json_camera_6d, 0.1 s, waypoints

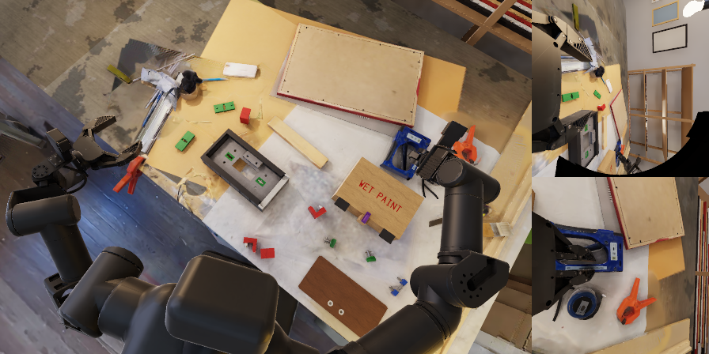R 527 -64 988, 25 -15 96, 85 51 -14, 20. L -380 -144 819, 64 -62 46, 75 65 -16, 108. Camera 957, 1 -29 -96
{"right": {"position": [0.527, -0.064, 0.988], "rotation": [0.469, -0.844, -0.259, 0.846, 0.514, -0.141], "gripper": 0.020}, "left": {"position": [-0.380, -0.144, 0.819], "rotation": [0.198, -0.446, -0.873, 0.746, 0.646, -0.161], "gripper": 0.108}}

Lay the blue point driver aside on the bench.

{"right": {"position": [0.528, -0.062, 0.993], "rotation": [0.459, -0.847, -0.266, 0.852, 0.505, -0.139], "gripper": 0.000}, "left": {"position": [-0.380, -0.144, 0.819], "rotation": [0.198, -0.446, -0.873, 0.746, 0.646, -0.161], "gripper": 0.108}}
